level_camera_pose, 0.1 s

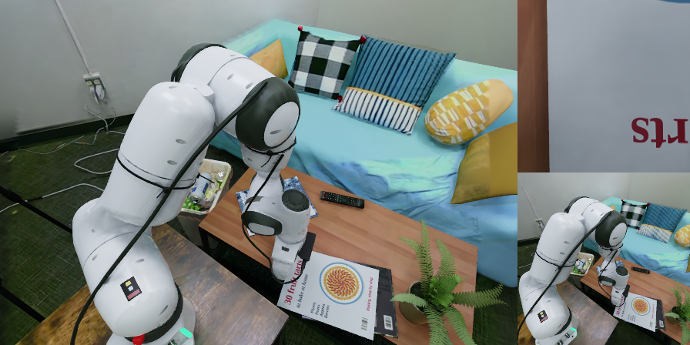R 88 872 409, 0 100 -2, -36 -2 -93, 82. Camera 887, -1 73 69, 100 1 0
R522718352500600498464498407082

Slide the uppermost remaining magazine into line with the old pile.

R528717352499600499467499406082
